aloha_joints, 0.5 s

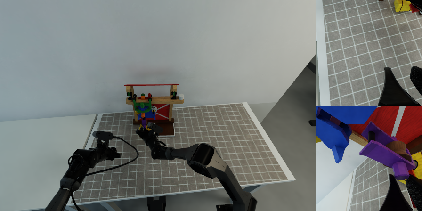R joints 56 133 -81 53 -38 17, 437 102 81, 86 34 -37, -2 -71 -70, 16. L joints -10 61 -44 -2 47 -1, 266 250 164, 50 -13 -86, -24 -97 1, 32. Camera -101 43 889, 67 -4 -75, -6 -100 0
[-0.178, 1.056, -0.775, -0.036, 0.815, -0.019, 0.32, 0.970, 2.320, -1.413, 0.918, -0.663, 0.305, 0.16]

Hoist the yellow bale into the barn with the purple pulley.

[-0.178, 1.056, -0.775, -0.036, 0.815, -0.019, 0.31, 0.976, 2.285, -1.416, 0.974, -0.656, 0.256, 0.00]
